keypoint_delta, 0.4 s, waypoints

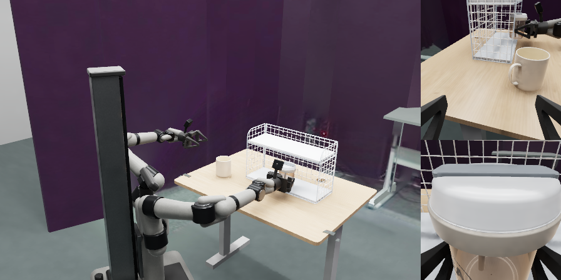R 350 783 1634, 64 8 76, 76 0 -65, 70. L -48 739 1991, 88 9 -47, -47 0 -88, 89. Base. Camera 857, 0 34 94, 100 0 0

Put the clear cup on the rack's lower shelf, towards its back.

R555506503510499492491499508 L500500500497500496503501503 B500500500
